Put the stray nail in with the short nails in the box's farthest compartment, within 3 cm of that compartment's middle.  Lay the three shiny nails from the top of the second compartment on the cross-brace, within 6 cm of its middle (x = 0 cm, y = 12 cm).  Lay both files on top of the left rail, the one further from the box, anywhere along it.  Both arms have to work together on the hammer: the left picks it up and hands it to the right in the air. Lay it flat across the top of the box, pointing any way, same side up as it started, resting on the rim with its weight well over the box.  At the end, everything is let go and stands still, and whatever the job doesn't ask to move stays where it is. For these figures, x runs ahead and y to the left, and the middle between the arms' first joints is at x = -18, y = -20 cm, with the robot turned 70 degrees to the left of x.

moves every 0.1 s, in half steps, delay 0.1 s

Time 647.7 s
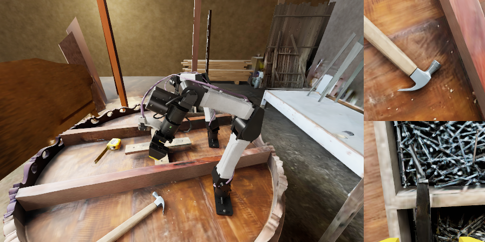C529 R486630555478597503511500599032 L476593362453588503509501600094

R497502496
hold
hold
hold
R498520500500498500500
R494536499
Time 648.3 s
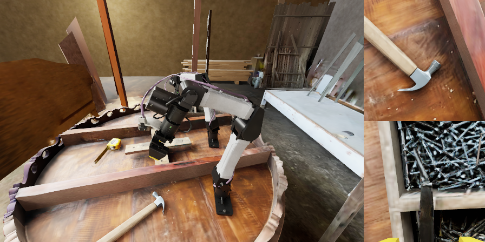C529 R485631554477597502511501599032 L476593362453588503509501600094

R490544500
R490532502
R486526504
R490526504
R492528501
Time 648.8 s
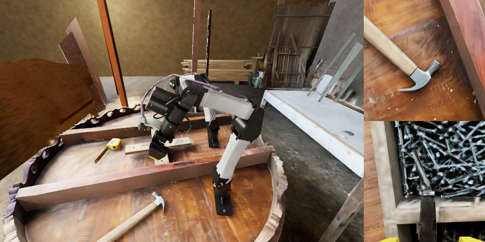C529 R485637554477597501511501599032 L476593362453588503509501600094

R492526501
R492524501
R492526501
R494528499
R494522499
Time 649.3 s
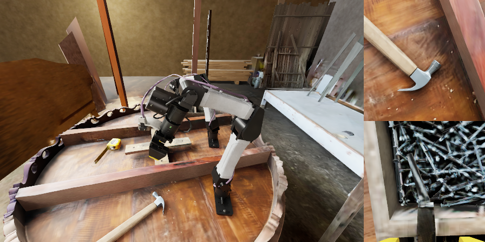C529 R485640554477597502511501599032 L476593362453588503509501600094

R494514499
R494510499
R493508497
R495508497
R495508497
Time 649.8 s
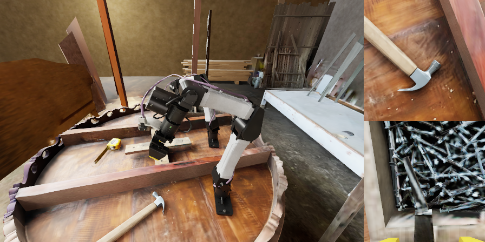C529 R484641555477597502511500599032 L476593362453588503509501600094

R497508496
R498506498
hold
hold
hold
R500502500500498500474
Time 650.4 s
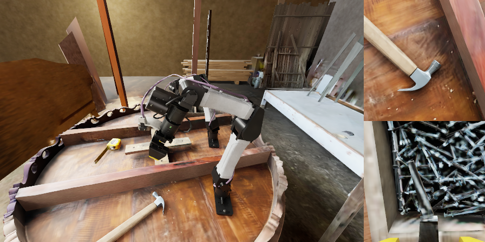C529 R484642554477597502510501599032 L476593362453588503509501600094

R500502500500498498474
R502502498500498498487
hold
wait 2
R502480498
R502458498
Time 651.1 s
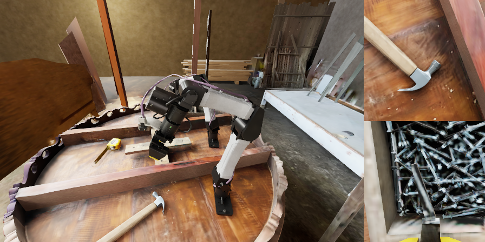C529 R484642554477597502510500600011 L476593362453588503509501600094

R502438500
R501422504
R503440504
R508464499
R510486496
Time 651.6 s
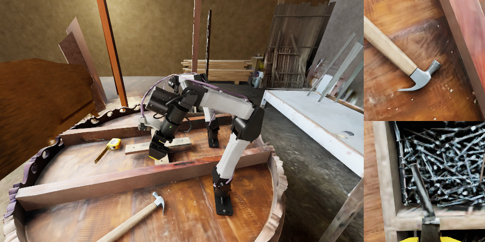C529 R483633554477597501509501600011 L476593362453588503509501600094

R506488499
R503486504
R501484506
R501484506
R501486506
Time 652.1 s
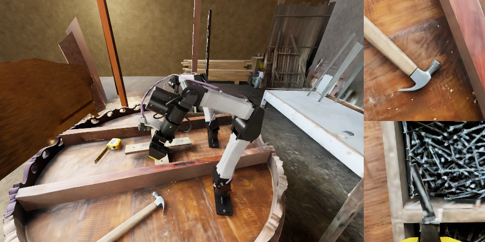C529 R484633554478598500509502600011 L476593362453588503509501600094

R501492504
R503494504
R503492504
R503494504
R501494504
R500494502
R500494502
R500496500
R500496500
R500496500
R500496500
R500496500
R500496500
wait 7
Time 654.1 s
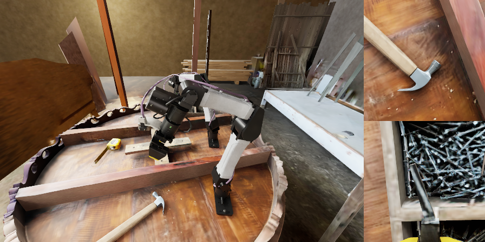C529 R484632554478597501509501600011 L476593362453588503509501600094

hold
R497502496
R488502486
R475502468498500498490
R459504444496498499490
R445506420493498497490
R440510398491498495490
R441514380489500494490
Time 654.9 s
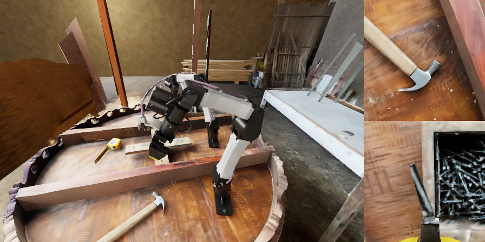C529 R475631543477597500504501600011 L476593362453588503509501600094

R442516361488500490490
R448516346488502490490
R455516331490502487490
R469516317490504485490
R480516309492504485490
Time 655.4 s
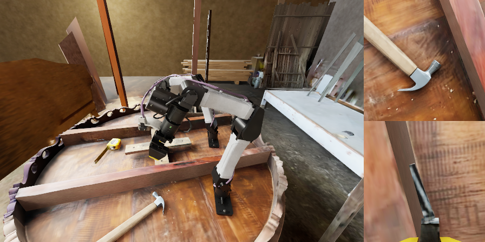C529 R462631511482598493495506600011 L476593362453588503509501600094

R497518302493506483490
R519520299495506483490
R537518300497506482490
R558518305499508482490
R576516312503508483490
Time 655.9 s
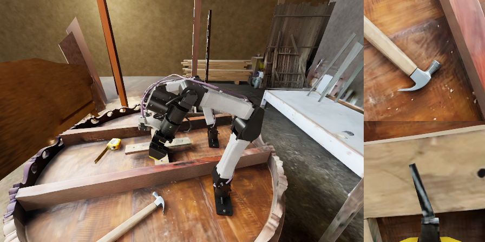C529 R463632466489599489487509599011 L476593362453588503509501600094

R593518321505508483490
R610520335507508483490
R623520353508510485490
R634520372510510486490
R639520389513510490490
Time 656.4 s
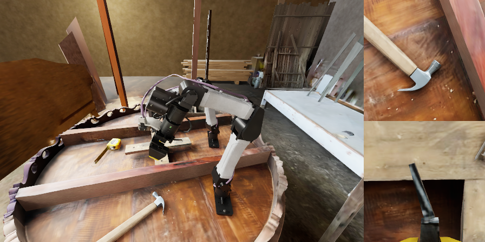C529 R485634428497599490480509598011 L476593362453588503509501600094

R641518405513510492490
R640520423513510494490
R635520442514510496490
R627518460514510498490
R617518474514510498490
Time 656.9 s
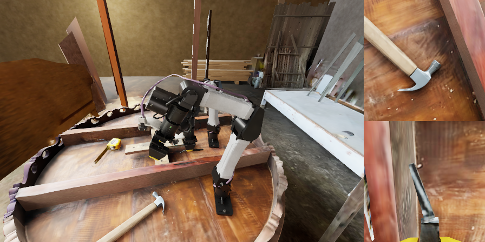C529 R514635408500600494475506597011 L476593362453588503509501600094

R607518485514510500490
R594518495514510502490
R582518503514510502490
R564516510512510502490
R545516515512510502490
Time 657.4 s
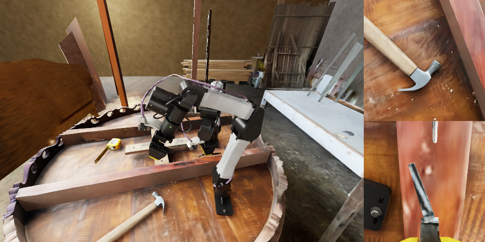C529 R534635402500600496474504596011 L476593362453588503509501600094

R527514518510508502490
R513514518510506502490
R505514517510506502490
R501514518510504502490
R501514518510504502490
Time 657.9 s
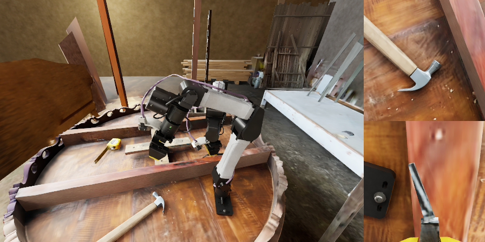C529 R537635402500600497476503597011 L476593362453588503509501600094

R501514518510502502490
R501514518510502502490
R501512516509502503490
R502510510506502501490
R501506506
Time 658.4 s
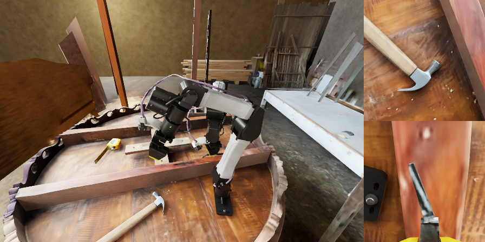C529 R537637404499600500477500597011 L476593362453588503509501600094

hold
hold
hold
R500512500
R500518500
R500522498
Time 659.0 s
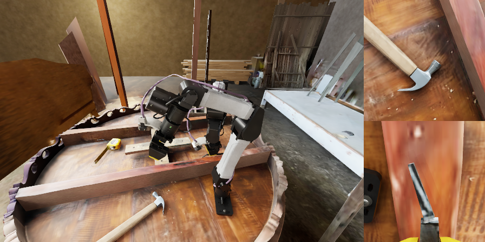C529 R538638406499600502478497597011 L476593362453588503509501600094

R497520492
R496520488
R496520488
R496516486
R496510486
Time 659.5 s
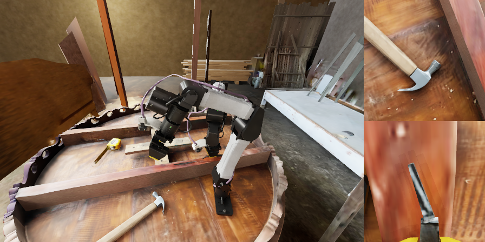C529 R538642407499600503478496597011 L476593362453588503509501600094

R496506486
R496504486
R496504486
R496504486
R496504486
R496504486
R496504488
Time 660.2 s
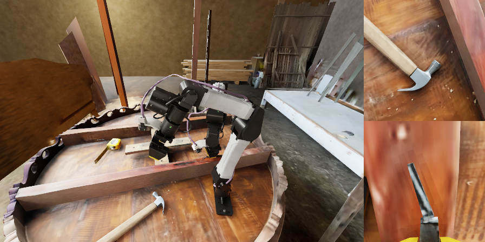C529 R538642406499600502478498597011 L476593362453588503509501600094

R497502492
hold
hold
hold
hold
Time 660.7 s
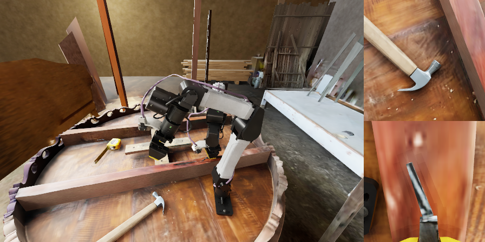C529 R537642405498600500478500598011 L476593362453588503509501600094

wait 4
R500502502502498500523
R500502502502498500523
R500500502502498500518
hold
hold
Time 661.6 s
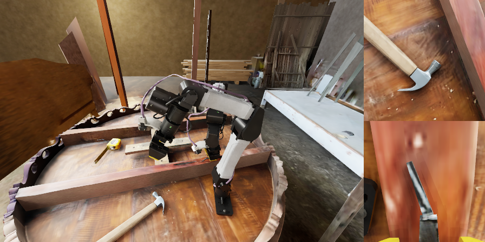C529 R537643405499600501477499597032 L476593362453588503509501600094

hold
R500482502
R500466500
R500450498
R499442496
R500460502
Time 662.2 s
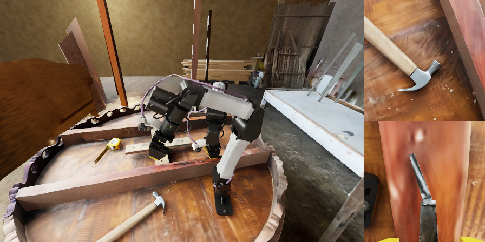C529 R537638404499600501477499597032 L476593362453588503509501600094

R501476506
R501488508
R500490502
R500490500
R500490498
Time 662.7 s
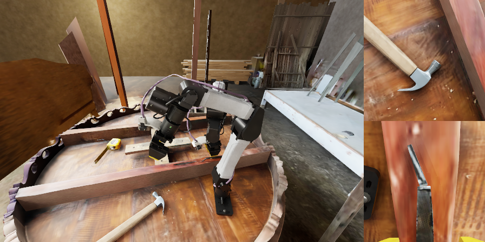C529 R538636405499600503477497597032 L476593362453588503509501600094

R499490496
R499490496
R499492496
R500494498
R500494500
R500496500
R500496500
hold
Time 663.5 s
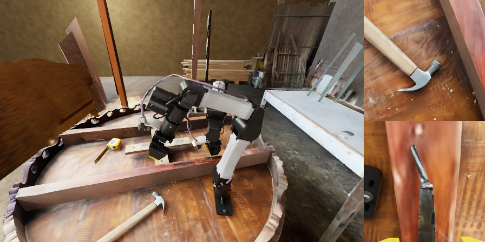C529 R537635405499600501477498597032 L476593362453588503509501600094

hold
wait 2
L498504500500498500500
L496516499500492498500
L491534497501482496500
L485554494501470496500
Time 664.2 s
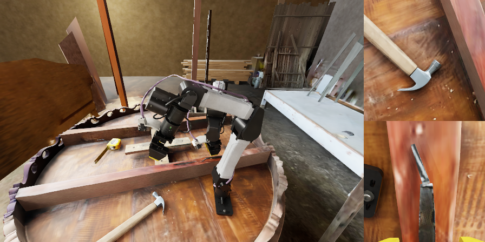C529 R537635405499600501477499597032 L475595362454589502507501600094

L481568495499460496500
L479576493498452500500
L478582489497444505500
L480586487496438511500
L483586484494434515500
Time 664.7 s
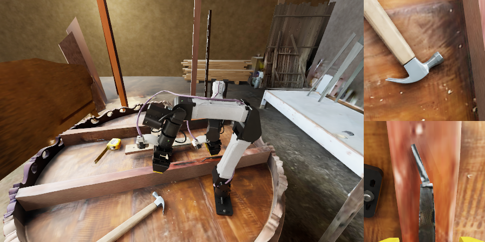C529 R537635405499600501477499597032 L474614363463592492482501598094

L487584484493432519500
L491578483492432524500
L495570483490436528500
L497560482490442528500
L499544480492448530500
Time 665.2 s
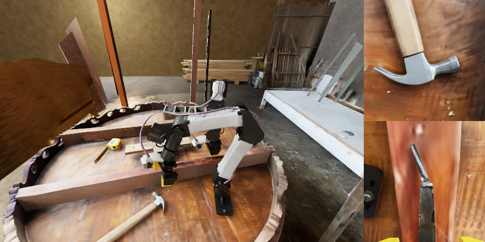C529 R537635405499600501477499597032 L477634362465590475450504587094

L497530482492456528500
L498514484494468523500
L494500487495478517500
L494492487496486511500
L496492490495490507500
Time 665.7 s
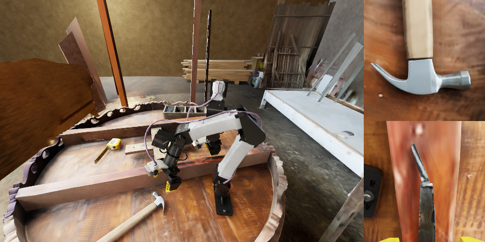C529 R537635405499600501477499597032 L476639361461586468436500577094

L501494492495494505500
L501496492494496503500
L501496492494496503500
L503496493
L503498495
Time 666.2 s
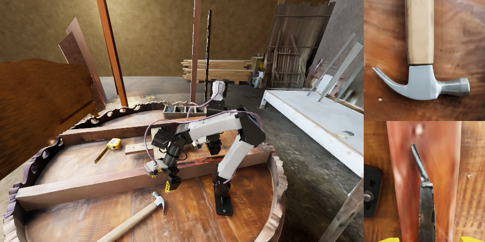C529 R537635405499600501477499597032 L476639360460585465434500575094

hold
L504502497
L502504500
hold
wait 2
L488520490500500500466
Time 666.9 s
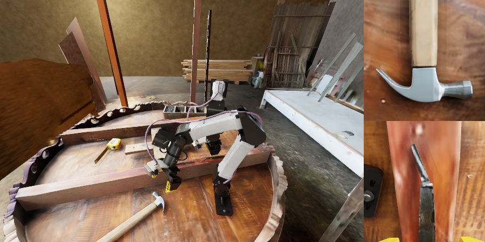C529 R537635405499600501477499597032 L476638360460584464434500575094

L476540477500500500466
L467556469500502500482
L458560464
L451556469502506502500
L445552472503508504500
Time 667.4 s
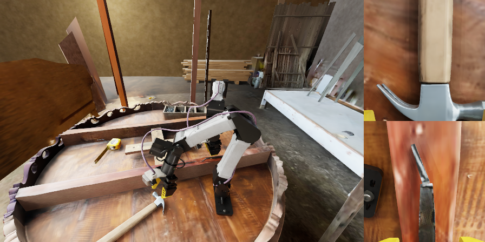C529 R537635405499600501477499597032 L473648354463585462432503573060

L447550474503508506500
L454546477503508506500
L459538482503508506500
L466524491503508506500
L473520494503508504500
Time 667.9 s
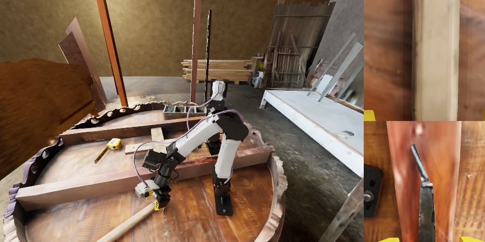C529 R537635405499600501477499597032 L467657349462584463432502574060

L477522494502506502500
L480526491504504499500
L487520494
L490512498504504499500
L492506499502506502500
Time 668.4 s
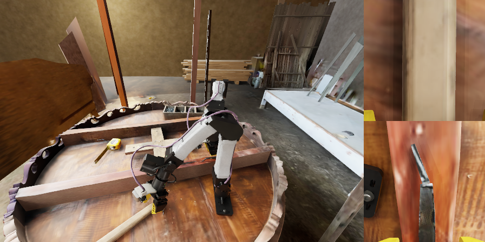C529 R537635405499600501477499597032 L464660348461584463433501574060

L494506499
L496506501
L496506501
L496504501
L496504501
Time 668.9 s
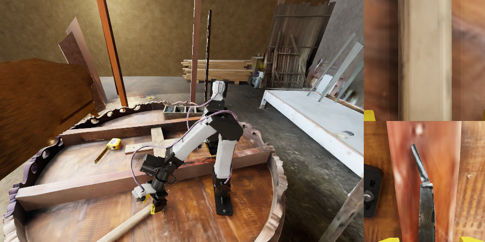C529 R537635405499600501477499597032 L464660348459584464434500575060

L498504500
hold
hold
hold
hold
R484498502497486494527
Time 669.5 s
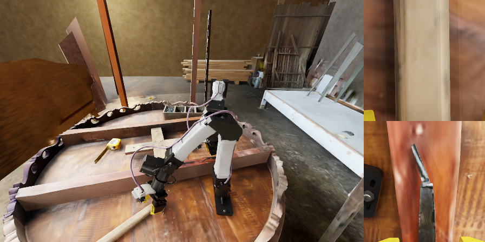C529 R537635405499600501477499597032 L464661348460585465435500576060

R471496507494474487527
R461492508489460481515
R460490506484452478500
R468486503480446479500
R472484500477442479500
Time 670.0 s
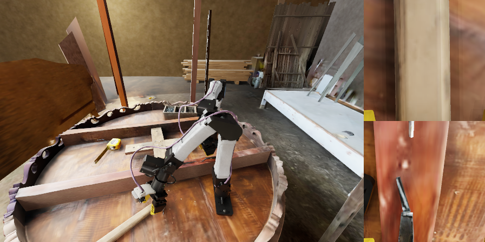C529 R528634408506600498462505592059 L464661348460585465435500576060

R469480499471442480500
R469476499467442483500
R467472497463442486500
R469470495462442490500
R469468495458442492500
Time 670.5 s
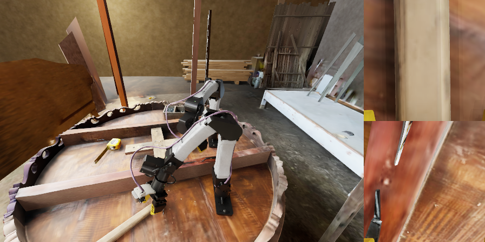C529 R519633411518598486439522576059 L464661348460585465435500576060

R469468497459444494500
R467466499457446497500
R468466501456446501500
R468466501454448503500
R470466503452450505500
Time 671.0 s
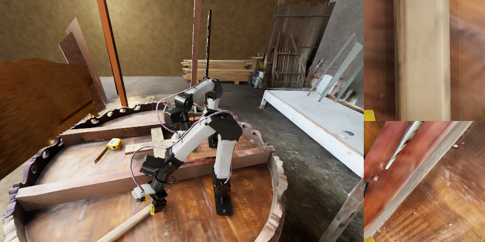C529 R510629415523593472421535551059 L464661348460585465435500576060

R468462503451450510500
R468460503451452512500
R468458503450454516500
R468458503450456518500
R468458505451458522500
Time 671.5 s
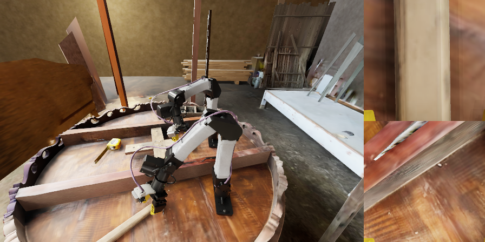C529 R501626420523587456409536523059 L464661348460585465435500576060

R467456507451458524500
R467454509452460528500
R465454510452462530500
R467454511454464531500 L499506496
R467454511455464533500 L495512493
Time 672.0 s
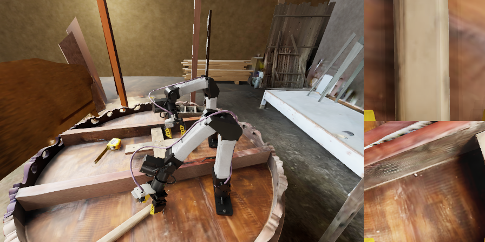C529 R492621426518579442402521499059 L464661348460585465435500576060

R471456511457468533500 L495516491500498500500
R477460510462472530500 L493514493
R483464505466476526500 L491510495
R491468495472482516500 L493504497
R493468493474484514500 L494502499
